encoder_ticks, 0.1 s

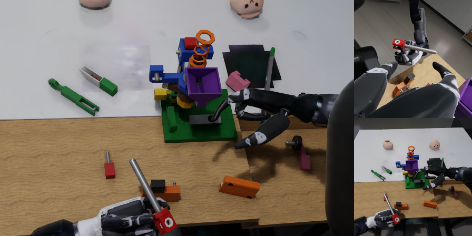R joints -48 -38 44 -6 37 -3 28, 356 -8 247, -56 76 -33, 65 65 39, 52, tips -3 86 171, -5 156 186, -16 93 120, -33 96 122, -55 97 120. L joints -8 43 -37 -4 -82 14 -45, 249 116 150, -34 -52 79, 58 -78 -26, 28, tips 0 110 158, 0 162 168, 8 104 106, 27 105 107, 46 109 110. Camera 3 195 849, 53 -16 -83, -9 -99 13
1503,1614,2545,1976,2474,2015,2371,52,-3,86,171,-5,156,186,-16,93,120,-33,96,122,-55,97,120,1956,2542,1627,2003,1116,2207,1536,28,0,110,158,0,162,168,8,104,106,27,105,107,46,109,110

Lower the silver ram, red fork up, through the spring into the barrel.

1503,1614,2545,1976,2474,2015,2371,49,-3,86,171,-5,157,186,-16,93,120,-33,96,122,-55,97,120,1966,2497,1587,2006,1034,2193,1539,0,0,109,159,0,162,168,8,104,106,27,105,107,46,109,110
